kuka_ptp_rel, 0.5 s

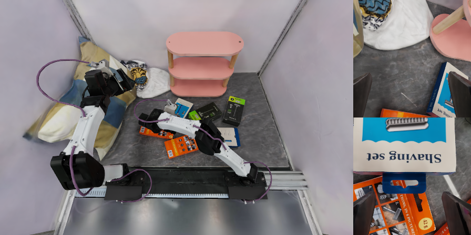R joints 64 143 128 -79 46 92, 292 77 63, 62 -35 -70, -46 -89 4, 76. L joints 6 76 67 -15 15 -21, 409 290 279, 90 -17 -39, 1 -90 43, 85. Camera -113 17 855, 50 3 -87, 1 -100 -3

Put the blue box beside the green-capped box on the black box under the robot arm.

R: PTP_REL {A1 -1.85, A2 -0.71, A3 -3.18, A4 4.68, A5 -0.05, A6 -2.76}
R: GRIP(76.0)
